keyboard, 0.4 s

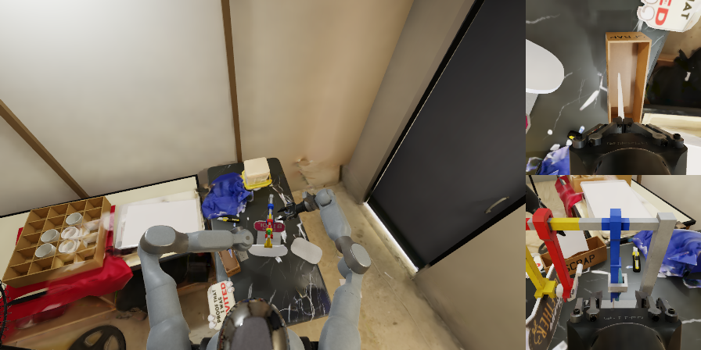R 100 1150 711, -77 64 5, 7 0 100, 51. L -171 1219 564, -27 90 34, -88 -10 -46, 2. Camera 1398, 1 75 66, 100 -1 0

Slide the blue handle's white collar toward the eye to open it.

R> x1 L> a1 f29 x2
